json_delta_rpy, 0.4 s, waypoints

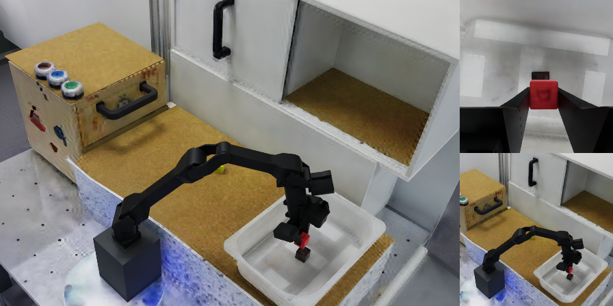R 314 -404 79, 2 -31 -95, -99 -11 2, 28. Camera -565 -838 1184, 59 48 -65, 67 -74 6

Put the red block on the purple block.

{"arm": {"position": {"x": 1.5, "y": -12.4, "z": -14.4}, "rotation": {"roll": 0.0, "pitch": 0.2, "yaw": 0.1}, "grip": 0.20}}
